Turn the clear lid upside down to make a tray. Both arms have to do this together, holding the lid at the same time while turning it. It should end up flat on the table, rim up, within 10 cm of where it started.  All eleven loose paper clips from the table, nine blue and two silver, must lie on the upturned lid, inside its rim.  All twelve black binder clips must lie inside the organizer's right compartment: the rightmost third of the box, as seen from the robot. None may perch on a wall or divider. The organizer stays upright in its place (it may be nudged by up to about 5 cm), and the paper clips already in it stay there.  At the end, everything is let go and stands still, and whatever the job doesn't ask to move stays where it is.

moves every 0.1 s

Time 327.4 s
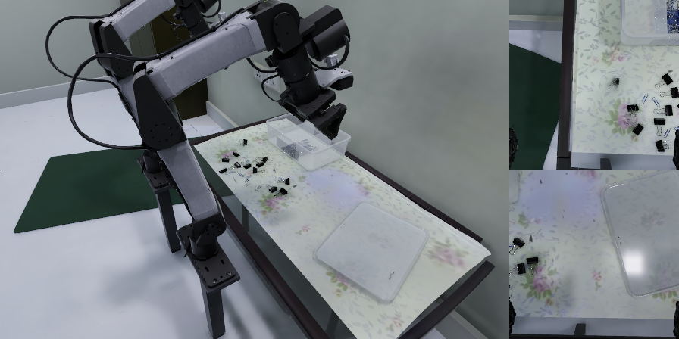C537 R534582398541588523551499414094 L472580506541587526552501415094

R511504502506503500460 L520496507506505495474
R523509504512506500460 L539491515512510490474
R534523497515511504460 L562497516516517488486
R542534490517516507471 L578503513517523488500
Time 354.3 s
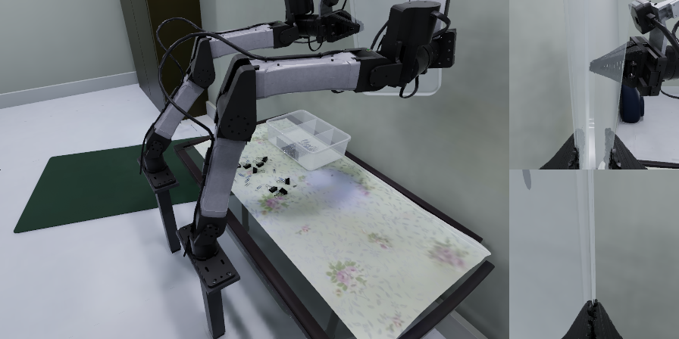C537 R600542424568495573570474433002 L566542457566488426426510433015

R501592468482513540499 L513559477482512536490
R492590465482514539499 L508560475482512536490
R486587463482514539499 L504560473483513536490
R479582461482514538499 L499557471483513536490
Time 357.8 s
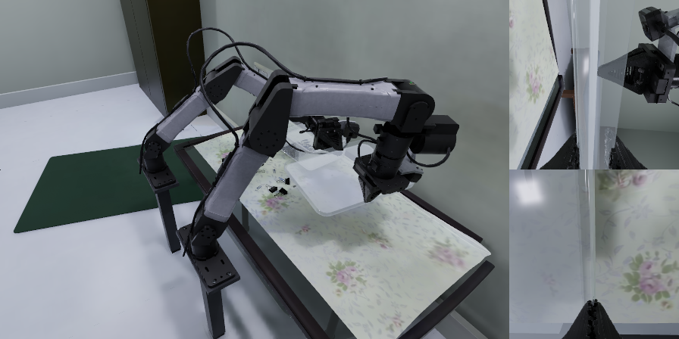C537 R564621381496599512536513408002 L559617428526509404501400491015

R503501502 L496493497499503498490
R503502502 L496493497499503498490
R503502502 L497492498499502498524
R503502502 L499491498499501497524
R504502501500498499499 L504495511503494496519
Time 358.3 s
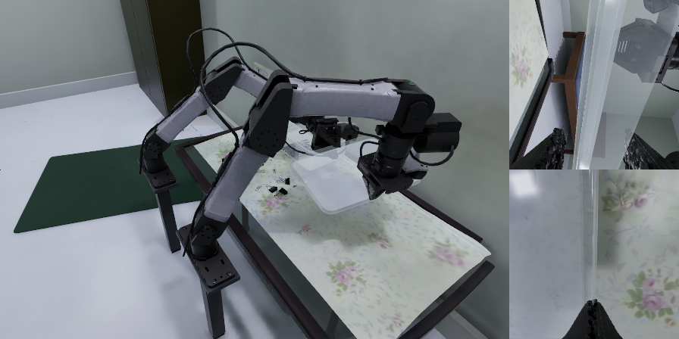C537 R568620383503598517536515408001 L555615424516505401504400496038

R494503494496495503499 L518503534510481492500
R493508488493492504499 L520504569519467488500
R497511485493488503499 L518502596528456484500
R504519479492483502499 L502497610539451482500
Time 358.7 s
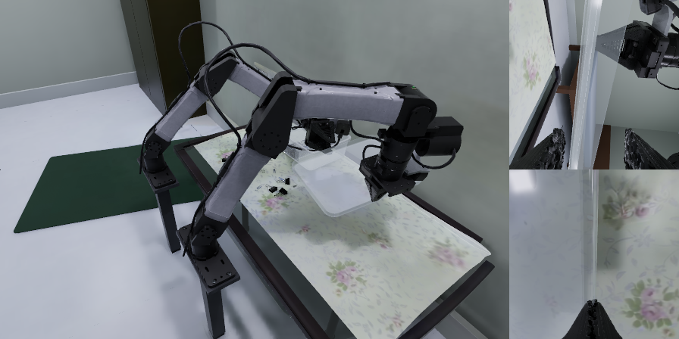C537 R569622384502598518538516409001 L553615431526509404504400492038

R511526473490480502499 L487495611548452481500
R516535466489478503499 L471504604555459485500
R519540460488477503499 L463517602558464490500
R519541458488477504499 L455534598559470498500
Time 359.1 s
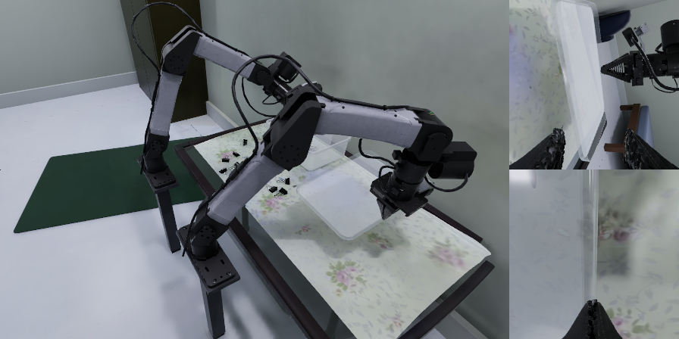C537 R578635379499599516555514417001 L542606458562533429496410456038

R518539458488477504499 L446546596559474504500
R519533461489479502499 L438550595559479510500
R518529463489481501499 L432549593559483513500
R512526468490484501499 L426548587558488517500
